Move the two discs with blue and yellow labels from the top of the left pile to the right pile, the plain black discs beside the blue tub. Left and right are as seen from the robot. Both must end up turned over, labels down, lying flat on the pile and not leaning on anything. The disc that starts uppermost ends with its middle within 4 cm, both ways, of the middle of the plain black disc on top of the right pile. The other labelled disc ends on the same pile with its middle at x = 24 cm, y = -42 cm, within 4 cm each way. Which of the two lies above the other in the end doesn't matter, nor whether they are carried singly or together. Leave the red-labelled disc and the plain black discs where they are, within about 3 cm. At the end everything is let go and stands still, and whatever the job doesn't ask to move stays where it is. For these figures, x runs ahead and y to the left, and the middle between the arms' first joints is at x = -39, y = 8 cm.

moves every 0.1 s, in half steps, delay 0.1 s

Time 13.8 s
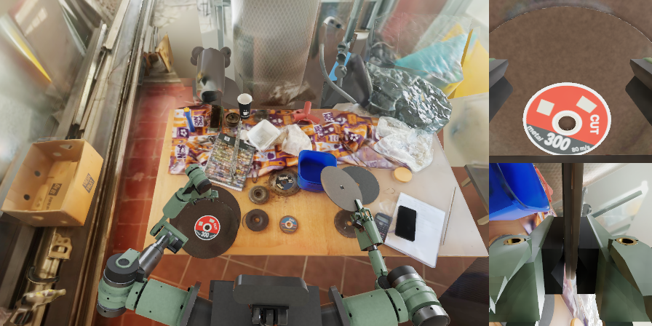C558 R622796384495510599535407511006e616798224 L442820394499600506598500519074e404788347

R618528546486520461495
R609538551484518467495
R605546553484518469495e502534580
R581564560487516477495e510528578
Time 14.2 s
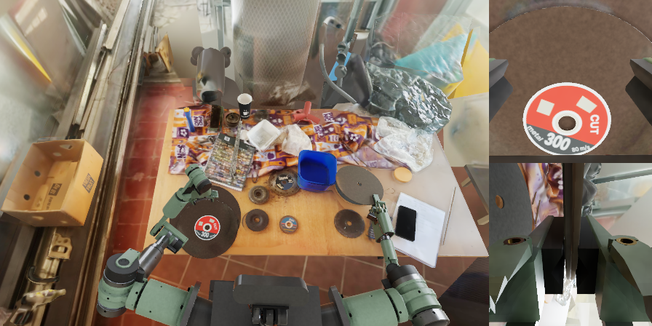C558 R646806393513521597513403520006e612805238 L442820394499600506598500519074e404788347

R561574567489514482495
R525564557494508490495
R494548544
R491524522
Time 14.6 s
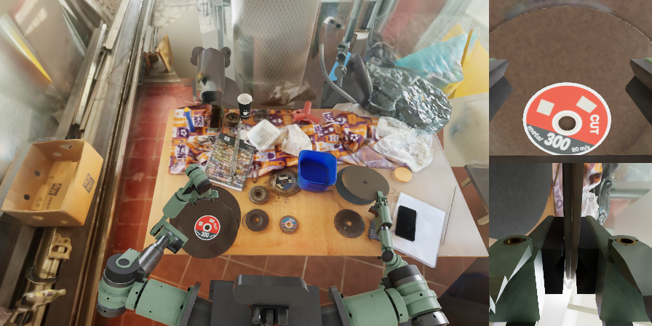C558 R654822404522526594506403525006e611809250 L442820394499600506598500519074e404788347

R494502508
R498492504
R498492502
R498492502
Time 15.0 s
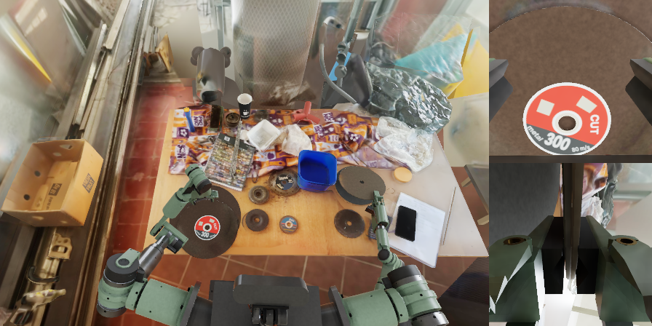C558 R653823404521526594506403525006e612809251 L442820394499600506598500519074e404788347

R496494504
R498496502
hold
hold
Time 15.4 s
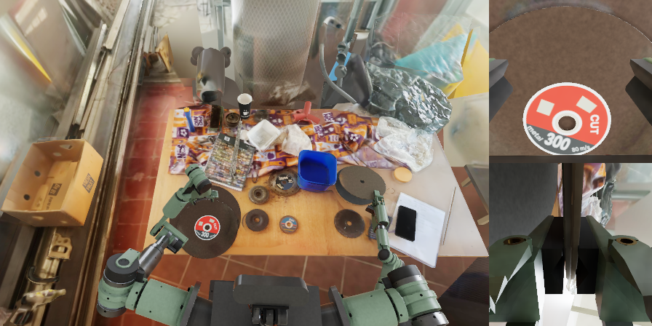C558 R653822405521525594506403524006e612809251 L442820394499600506598500519074e404788347

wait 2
R496514504498500500495
R492526508
R492526508496500500495
R492522506
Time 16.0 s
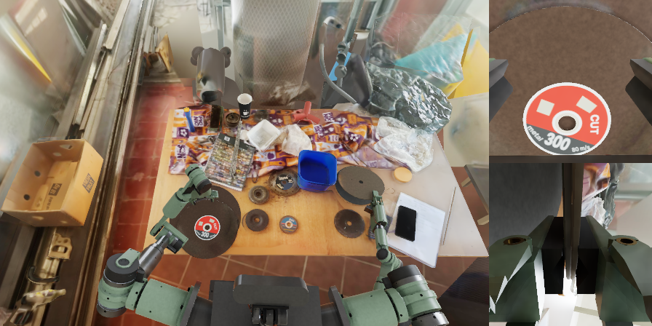C558 R651826406521527594506404526006e611809252 L442820394499600506598500519074e404788347

R496512504
hold
hold
hold
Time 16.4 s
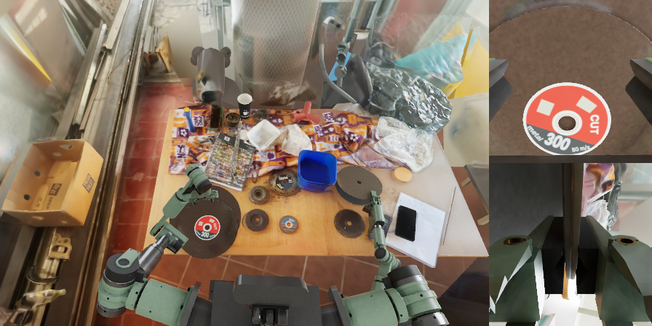C558 R651827406521527594507404526006e611810253 L442820394499600506598500519074e404788347

R500500502498500500535
R500496506494500500535
R500498506484500503530
R500502508474500507510
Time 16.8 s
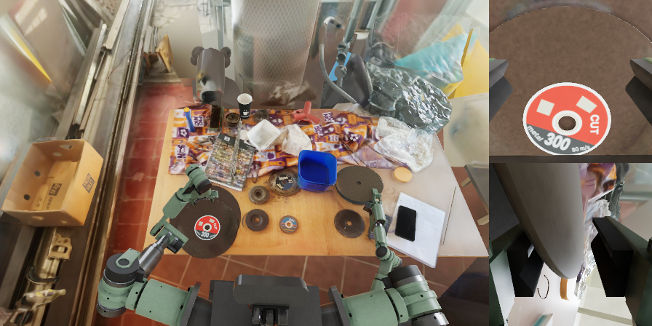C558 R652826407521532592507405532040e609810258 L442820394499600506598500519074e404788347

R500512506466500508500e488508575
R500520502462500508500e516506579
R502524496460500506500
R502526494460500508500
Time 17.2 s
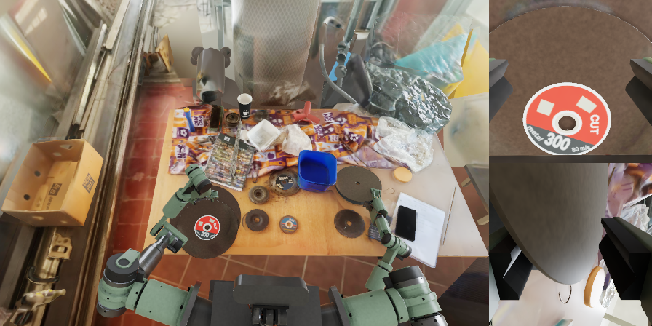C558 R651831407518557580513418556040e607812271 L442820394499600506598500519074e404788347

R499514486478500505500e530500535
R501498478e523500483
R500502468
R500502466
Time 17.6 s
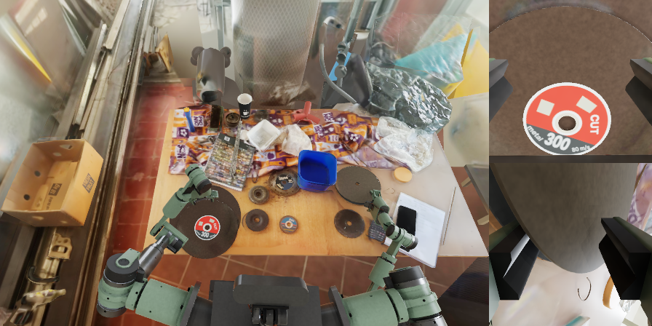C558 R651833403517565574515424563040e610812276 L442820394499600506598500519074e404788347

R498502468
R499502470
R501494470500500500500e518498461
R501488470502500498500e524498457
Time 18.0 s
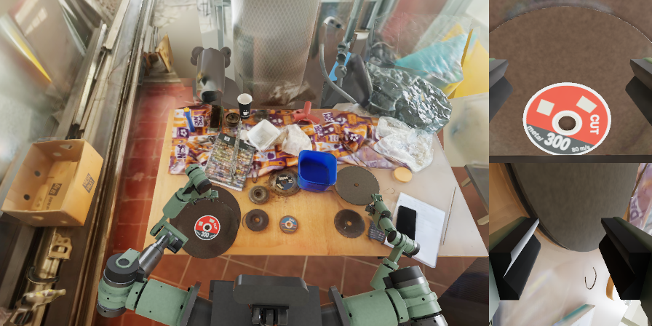C558 R650831397516564575516423562040e611811269 L442820394499600506598500519074e404788347

R500466466510500496500
R502446462516500495500
R501444470518500495500
R501450478520500495500e511488431
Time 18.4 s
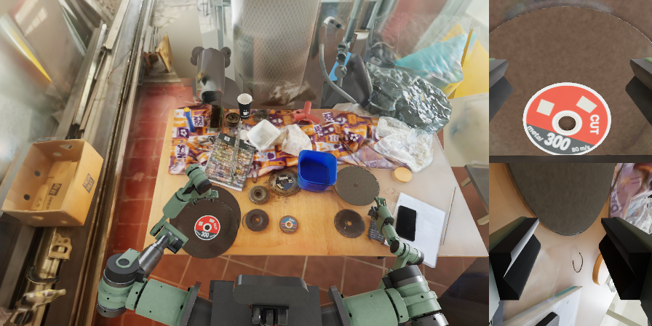C558 R650821392518555582512416554040e613810258 L442820394499600506598500519074e404788347

R499474488512500497500e514490455
R502498494
hold
hold
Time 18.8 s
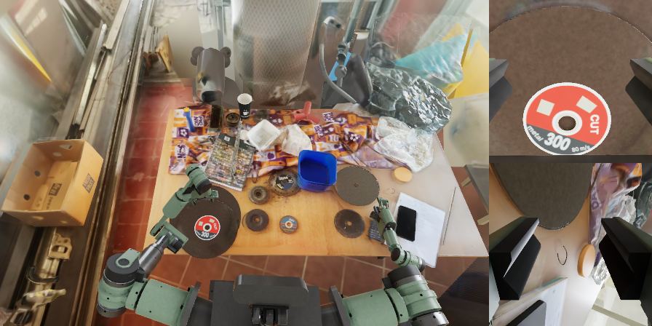C558 R650818390519550584512413549040e614809252 L442820394499600506598500519074e404788347

hold
hold
hold
hold
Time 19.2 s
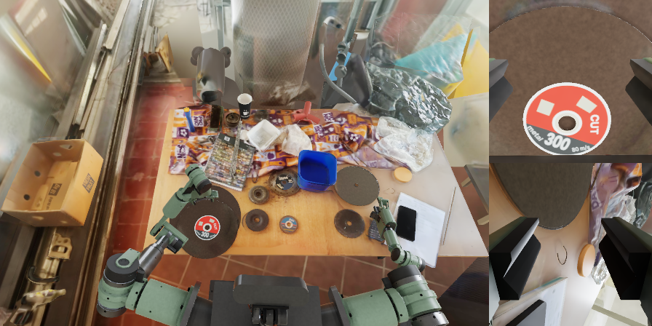C558 R650818390519550584512414549040e614809252 L442820394499600506598500519074e404788347

hold
hold
hold
hold
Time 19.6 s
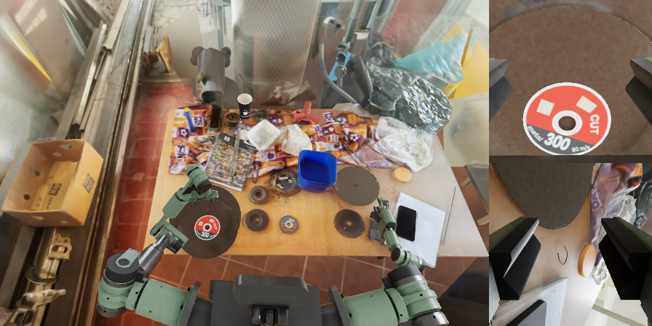C558 R650818390519550584512414549040e614809252 L442820394499600506598500519074e404788347

hold
hold
hold
hold
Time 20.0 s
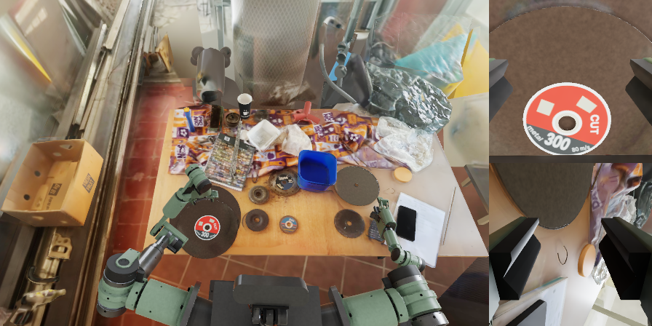C558 R650818390519550584512414549040e614809252 L442820394499600506598500519074e404788347

done
